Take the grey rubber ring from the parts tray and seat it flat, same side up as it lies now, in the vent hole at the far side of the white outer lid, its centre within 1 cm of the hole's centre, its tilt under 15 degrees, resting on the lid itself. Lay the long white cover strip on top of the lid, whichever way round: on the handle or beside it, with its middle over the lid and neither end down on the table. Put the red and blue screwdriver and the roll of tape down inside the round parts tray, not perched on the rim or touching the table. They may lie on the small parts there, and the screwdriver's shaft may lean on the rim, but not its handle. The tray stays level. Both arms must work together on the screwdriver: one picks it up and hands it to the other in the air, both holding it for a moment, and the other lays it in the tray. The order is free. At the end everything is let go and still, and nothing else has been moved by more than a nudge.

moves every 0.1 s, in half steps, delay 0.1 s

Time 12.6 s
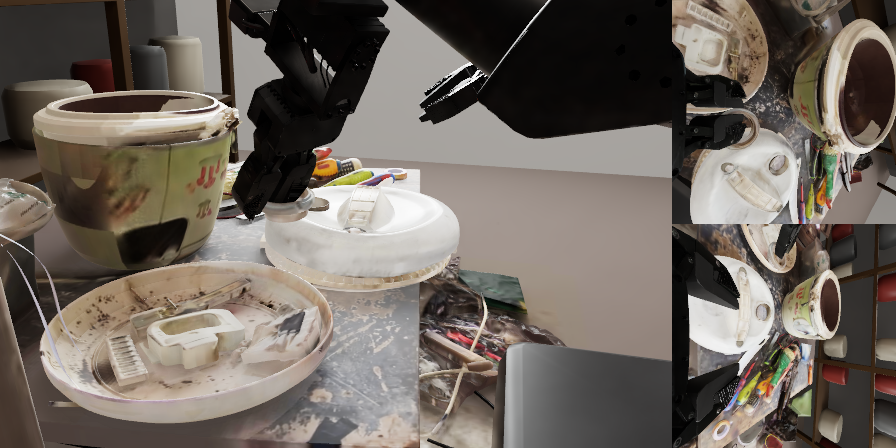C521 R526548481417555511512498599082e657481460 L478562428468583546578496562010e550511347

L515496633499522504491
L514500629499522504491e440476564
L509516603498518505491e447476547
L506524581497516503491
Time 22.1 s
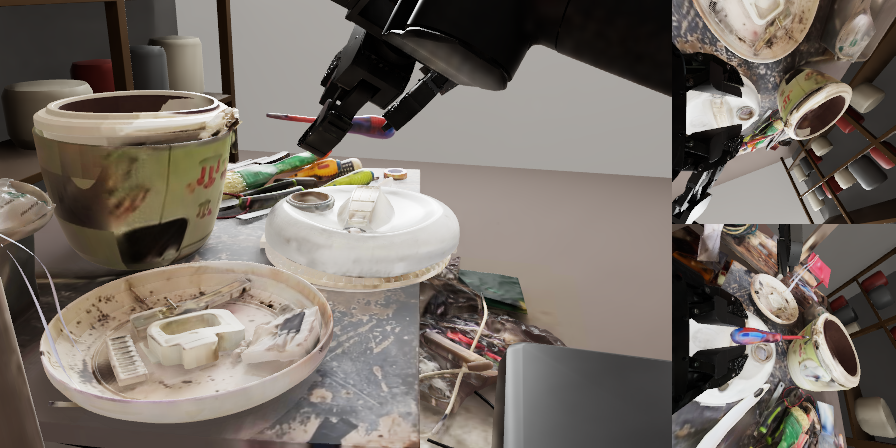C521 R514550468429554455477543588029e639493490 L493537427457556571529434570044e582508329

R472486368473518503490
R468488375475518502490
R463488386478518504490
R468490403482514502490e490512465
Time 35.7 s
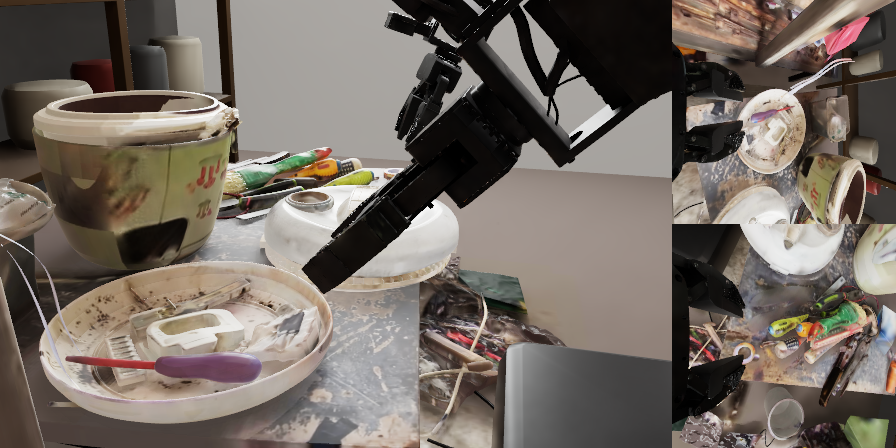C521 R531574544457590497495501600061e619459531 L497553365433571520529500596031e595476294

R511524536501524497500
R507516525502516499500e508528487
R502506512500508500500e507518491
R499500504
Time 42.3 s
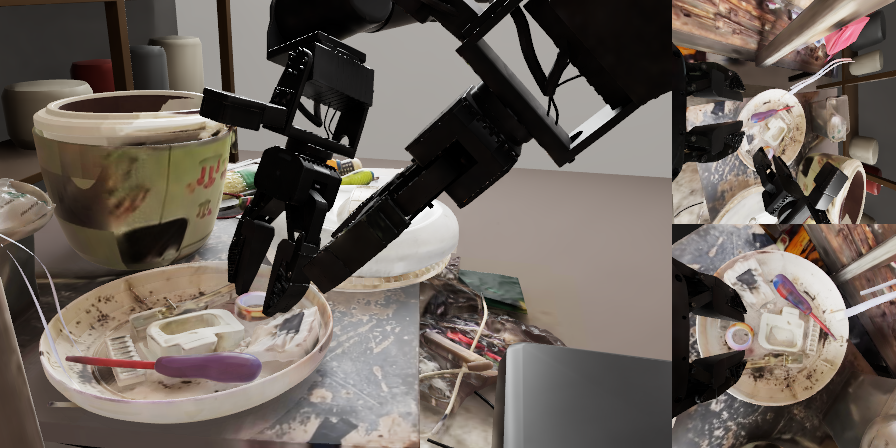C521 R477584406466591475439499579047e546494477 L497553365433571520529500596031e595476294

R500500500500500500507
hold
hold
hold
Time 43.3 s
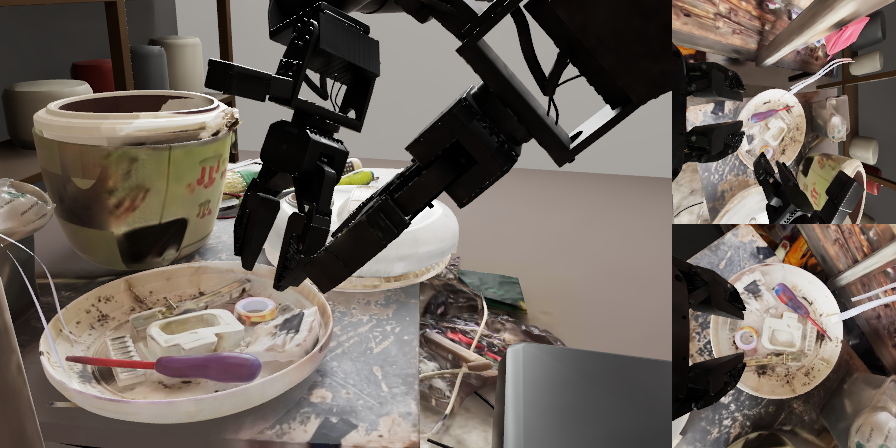C521 R480571407467591474439500579054e549493483 L497553365433571520529500596031e595476294

R549406548490500514500
R559422553488500515500
R559428545488500515500
R547444536491500512500
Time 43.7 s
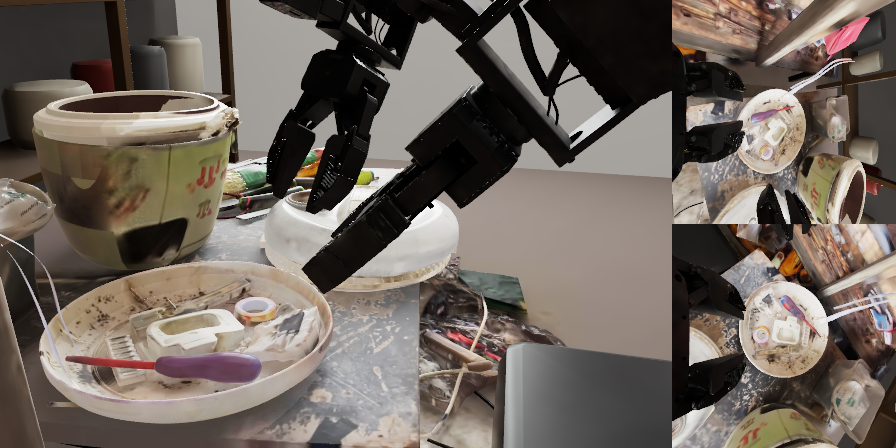C521 R489557416459586469439500579054e558494497 L497553365433571520529500596031e595476294

R538454529493498509500
R522468520496500508500
R515480514
R508488504
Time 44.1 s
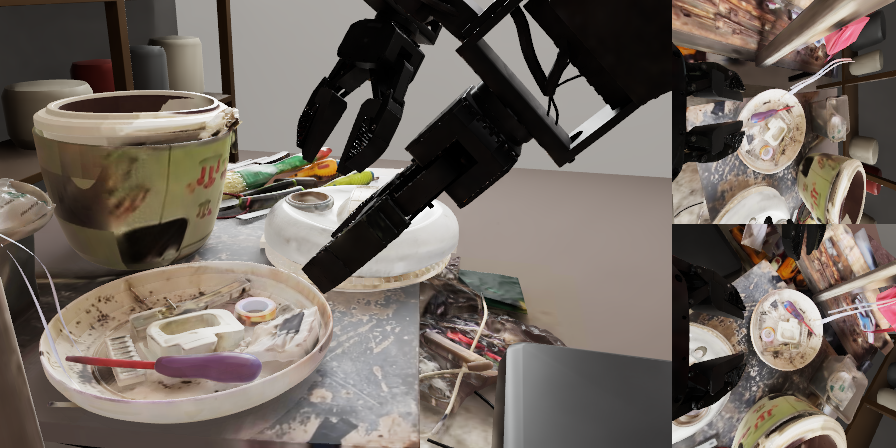C521 R497549422455582465439500579054e567493507 L497553365433571520529500596031e595476294

R499494504
R497498503e501494508
hold
R499498503
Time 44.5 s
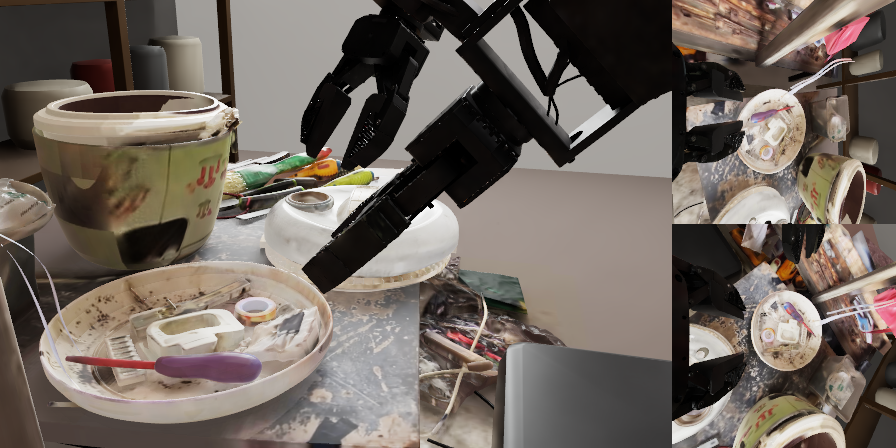C521 R497549422454582465439500579054e567492507 L497553365433571520529500596031e595476294

R499500503
R500500500
hold
hold
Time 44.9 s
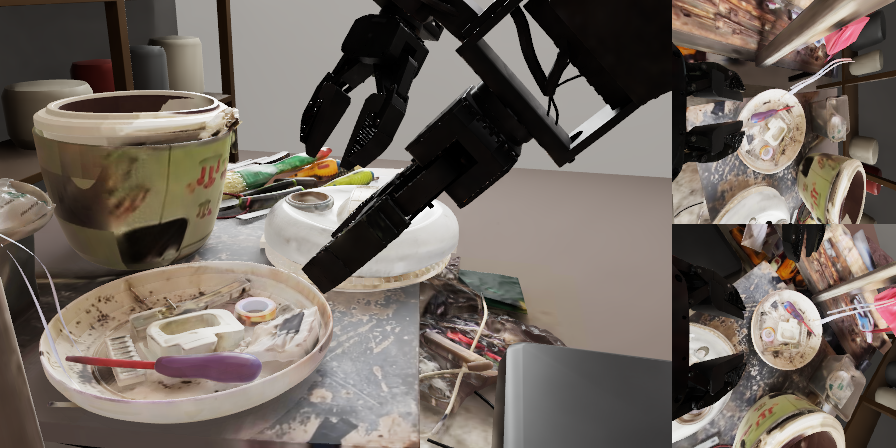C521 R497549422454582466439499579054e567492508 L497553365433571520529500596031e595476294

hold
hold
hold
hold
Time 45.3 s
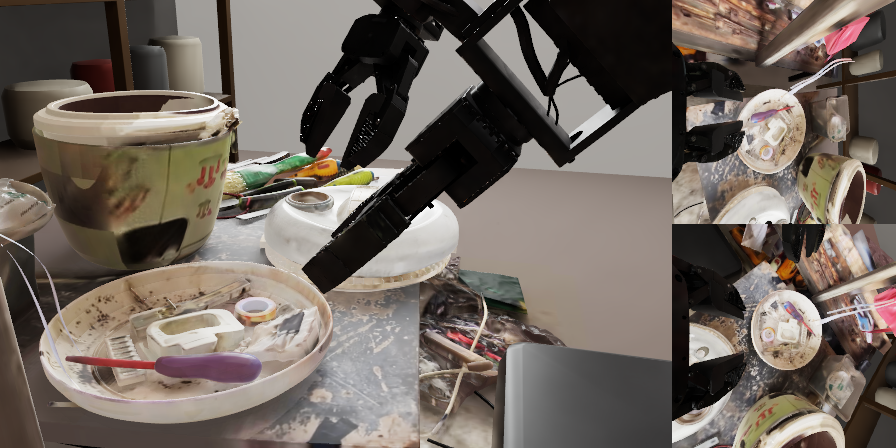C521 R497549422454582466439499579054e567492508 L497553365433571520529500596031e595476294

hold
hold
hold
hold
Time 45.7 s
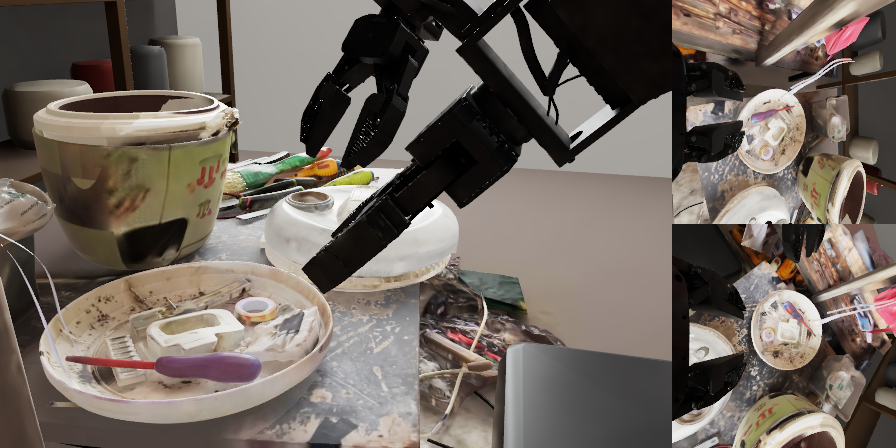C521 R497549422454582466439499579054e567492508 L497553365433571520529500596031e595476294

hold
hold
hold
hold
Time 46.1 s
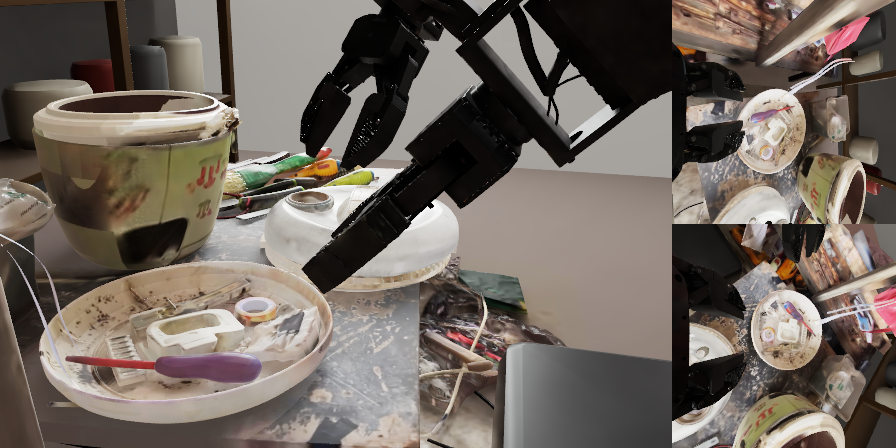C521 R497549422454582466439499579054e567492508 L497553365433571520529500596031e595476294

done
